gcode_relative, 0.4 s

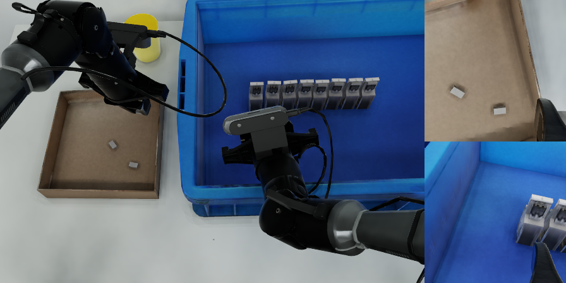R 313 -39 130, 90 9 -43, 16 -98 13, 29. L 339 169 136, 8 -14 -99, -26 -96 11, 15. Camera -19 -1 715, 45 7 -89, 3 -100 -6

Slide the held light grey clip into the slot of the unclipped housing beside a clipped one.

T1 G91 G1 X-21.6 Y30.3 Z13.3 A-2.3 B-2.7 C2.5 S29.0
T2 G91 G1 X-4.4 Y-41.5 Z18.5 A-2.9 B-0.5 C10.1 S12.2
